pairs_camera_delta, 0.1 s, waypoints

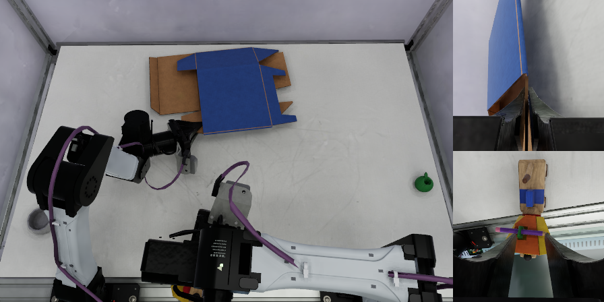R -27 186 649, -3 -6 100, 97 24 5, 36. L -73 -67 945, 92 -22 33, -4 77 64, 3. Camera 869, -1 -42 -91

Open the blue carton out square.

R: position x=+0 y=+0 z=+0 rotation rx=+0.6 ry=+0.0 rz=+0.4 grip=+1 | L: position x=+0 y=+6 z=+1 rotation rx=-0.7 ry=+0.1 rz=+0.6 grip=-3
